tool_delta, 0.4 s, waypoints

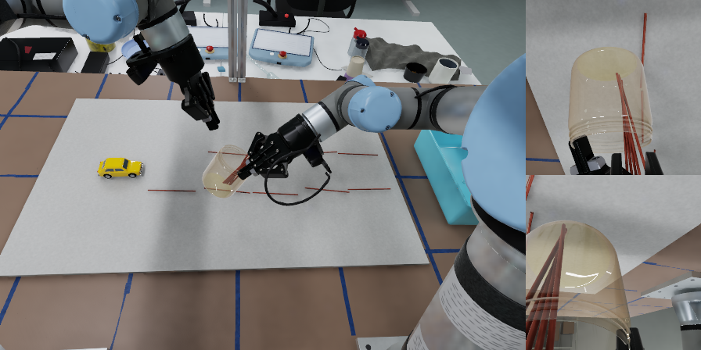R -3 541 426, -78 50 -37, 43 0 -90, 4. L -75 458 496, 38 91 -17, 8 15 99, 18. Camera 711, 6 79 62, 100 -7 0

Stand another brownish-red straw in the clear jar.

R521623430525500515496 L500503489495509499499
